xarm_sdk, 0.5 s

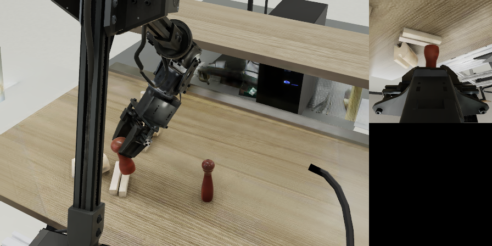R 235 120 79, -52 33 -79, -61 -79 7, 27. Camera -230 -240 502, 73 41 -56, 49 -87 0
arm.set_servo_cartesian([234.7, 119.8, 79.0, 175.0, 37.8, -40.8])
arm.set_gripper_position(452)

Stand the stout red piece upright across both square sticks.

arm.set_servo_cartesian([241.5, 130.1, 72.7, 180.6, 46.3, -31.4])
arm.set_gripper_position(0)
